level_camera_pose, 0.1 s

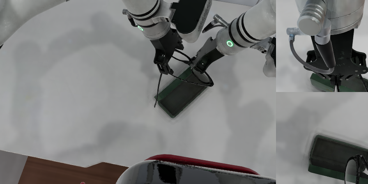R 134 643 314, -32 94 13, -48 -5 -87, 4. L 82 618 315, 34 94 -1, -40 14 -91, 58. Camera 812, 0 94 35, 100 0 0
R534661328468594513452495413004 L520655329534594499460514409058

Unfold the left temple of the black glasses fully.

R534661328468594513452495413000 L519654329533594500460514410058
